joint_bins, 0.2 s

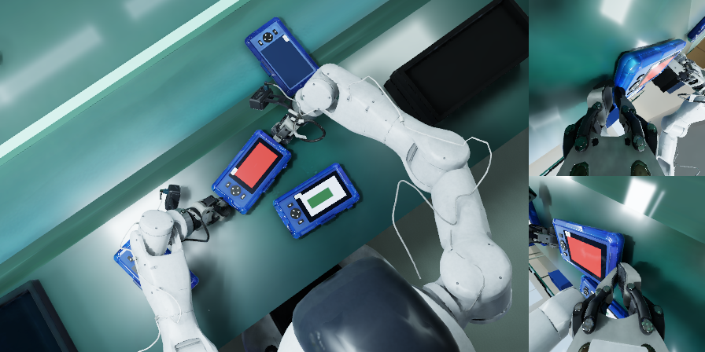R joints -29 -58 26 -52 2 -12 68, 487 -167 35, -1 57 -82, 32 -78 -54, 0. L joints 54 -78 -63 -61 11 29 -73, 425 51 25, -5 -70 -71, 44 -65 62, 0. Camera 262 29 1445, 11 -8 -99, -57 -82 0

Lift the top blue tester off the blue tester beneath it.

128 127 128 131 127 126 127 0 128 128 128 131 128 126 129 0
